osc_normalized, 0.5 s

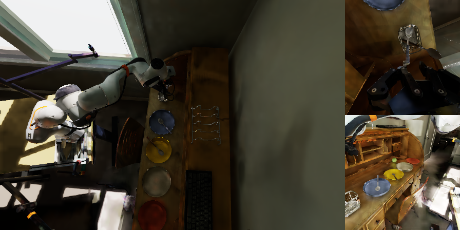R 751 233 216, 10 15 -98, -81 59 1, 35. Camera 739 -320 1270, 3 28 -96, 99 -13 0

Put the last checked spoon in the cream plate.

[0.038, 0.073, 0.015, 0.020, -0.015, -0.070, 0.19]
